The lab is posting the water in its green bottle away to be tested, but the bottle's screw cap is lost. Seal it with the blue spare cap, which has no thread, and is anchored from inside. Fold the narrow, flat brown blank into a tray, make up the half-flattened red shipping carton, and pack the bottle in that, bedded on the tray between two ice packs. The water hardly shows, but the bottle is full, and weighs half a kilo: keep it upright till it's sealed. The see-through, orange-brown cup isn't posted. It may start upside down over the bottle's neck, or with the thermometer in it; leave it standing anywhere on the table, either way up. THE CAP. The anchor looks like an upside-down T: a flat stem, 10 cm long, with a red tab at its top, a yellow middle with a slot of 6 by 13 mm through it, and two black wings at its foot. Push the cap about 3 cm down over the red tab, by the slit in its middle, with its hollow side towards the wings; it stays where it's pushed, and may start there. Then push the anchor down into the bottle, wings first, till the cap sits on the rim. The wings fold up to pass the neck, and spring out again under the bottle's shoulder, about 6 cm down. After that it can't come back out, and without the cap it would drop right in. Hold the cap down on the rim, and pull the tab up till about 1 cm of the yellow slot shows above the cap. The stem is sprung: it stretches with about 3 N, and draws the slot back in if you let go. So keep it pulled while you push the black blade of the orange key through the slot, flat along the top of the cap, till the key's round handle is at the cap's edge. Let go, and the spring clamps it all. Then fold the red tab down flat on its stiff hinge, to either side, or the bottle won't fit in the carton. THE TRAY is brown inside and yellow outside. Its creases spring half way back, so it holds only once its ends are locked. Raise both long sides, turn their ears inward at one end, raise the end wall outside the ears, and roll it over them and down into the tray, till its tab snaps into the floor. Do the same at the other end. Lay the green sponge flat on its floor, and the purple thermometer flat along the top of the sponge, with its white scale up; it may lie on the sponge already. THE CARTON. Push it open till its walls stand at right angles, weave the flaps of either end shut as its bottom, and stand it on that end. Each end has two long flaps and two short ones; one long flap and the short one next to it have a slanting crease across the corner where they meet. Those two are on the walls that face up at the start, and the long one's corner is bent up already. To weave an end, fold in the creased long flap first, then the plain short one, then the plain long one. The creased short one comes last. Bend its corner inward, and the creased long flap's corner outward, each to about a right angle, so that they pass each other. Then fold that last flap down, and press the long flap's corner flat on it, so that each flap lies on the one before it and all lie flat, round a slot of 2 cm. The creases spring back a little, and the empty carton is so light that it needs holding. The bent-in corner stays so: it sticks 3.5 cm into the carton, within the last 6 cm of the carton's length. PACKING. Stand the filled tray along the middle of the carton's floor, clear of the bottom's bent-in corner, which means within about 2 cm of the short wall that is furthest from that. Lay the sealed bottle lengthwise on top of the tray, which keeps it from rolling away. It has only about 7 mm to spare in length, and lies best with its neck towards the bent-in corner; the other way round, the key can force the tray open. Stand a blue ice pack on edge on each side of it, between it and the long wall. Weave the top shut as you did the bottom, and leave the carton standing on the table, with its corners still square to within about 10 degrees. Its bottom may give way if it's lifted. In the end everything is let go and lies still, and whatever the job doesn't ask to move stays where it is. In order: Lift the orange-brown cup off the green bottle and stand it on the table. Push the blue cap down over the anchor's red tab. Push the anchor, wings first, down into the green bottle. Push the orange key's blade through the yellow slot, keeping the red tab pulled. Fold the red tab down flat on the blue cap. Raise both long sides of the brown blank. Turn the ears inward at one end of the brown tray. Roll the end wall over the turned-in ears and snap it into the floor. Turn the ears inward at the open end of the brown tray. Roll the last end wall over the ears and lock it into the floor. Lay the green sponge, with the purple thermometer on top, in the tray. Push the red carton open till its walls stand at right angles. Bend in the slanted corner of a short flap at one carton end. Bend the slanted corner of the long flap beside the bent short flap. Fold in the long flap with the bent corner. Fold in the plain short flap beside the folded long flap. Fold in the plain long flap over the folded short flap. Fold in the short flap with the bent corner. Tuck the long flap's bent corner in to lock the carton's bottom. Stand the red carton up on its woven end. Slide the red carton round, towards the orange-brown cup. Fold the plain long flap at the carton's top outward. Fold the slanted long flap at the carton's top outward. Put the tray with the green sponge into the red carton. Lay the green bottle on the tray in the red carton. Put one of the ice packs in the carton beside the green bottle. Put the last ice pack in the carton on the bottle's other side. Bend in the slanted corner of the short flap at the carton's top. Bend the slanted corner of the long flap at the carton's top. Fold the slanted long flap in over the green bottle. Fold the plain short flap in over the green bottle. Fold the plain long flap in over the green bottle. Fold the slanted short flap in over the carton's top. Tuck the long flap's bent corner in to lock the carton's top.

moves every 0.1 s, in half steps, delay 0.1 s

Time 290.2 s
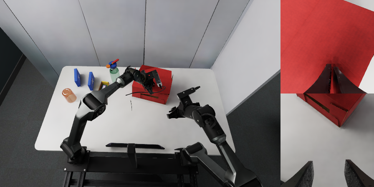C559 R545682337479584550592500538040 L520707390552581526531511406000

L503496480529538521500
L503502486527540519500
L504506492525542517500
L504510492525542517500
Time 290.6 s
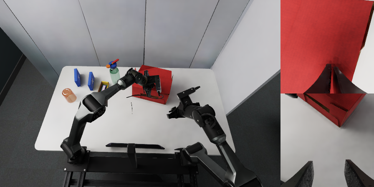C559 R545682337479584550592500538040 L520707388548583528510527404000

L502516492525542517500
L502522492523542517500
L502526494523542519500
L502530494521542519500
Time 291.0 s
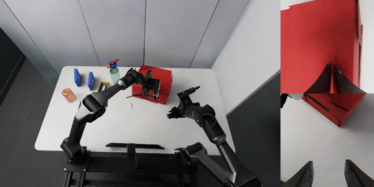C559 R545682337479584550592500538040 L521707388549583529485540409000

L495530474517530523500
L488530457513520527500
L485534439511512529500
L480534425508508532500
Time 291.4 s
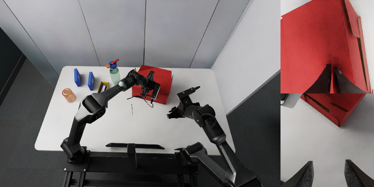C559 R545682337479584550592500538040 L520706386546583532468549419000

L476540419508506534500
L476546419510506536500
L474554421514508537500
L474560425516508539500
